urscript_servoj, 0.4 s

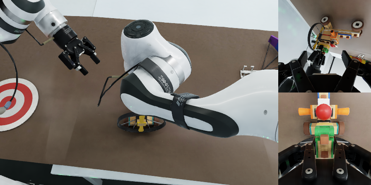R joints 51 4 0 -111 0 114 47, 343 41 164, -3 -1 -100, 11 -99 1, 32. L joints -18 3 13 -113 -44 82 -74, 437 224 220, -45 -68 -58, 89 -28 -36, 80. Camera -7 8 859, 49 6 -87, 10 -99 -1
servoj([0.8840, 0.0779, 0.0054, -1.9373, -0.0058, 1.9898, 0.8168]) # right
rq_move(162) # right
servoj([-0.3175, 0.0609, 0.2266, -1.9806, -0.7641, 1.4354, -1.2980]) # left
rq_move(21) # left

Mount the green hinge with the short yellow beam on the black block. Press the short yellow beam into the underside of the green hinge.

servoj([0.8836, 0.0794, 0.0053, -1.9442, -0.0050, 2.0083, 0.8151]) # right
rq_move(255) # right
servoj([-0.3171, 0.0609, 0.2266, -1.9806, -0.7641, 1.4333, -1.2980]) # left
rq_move(22) # left
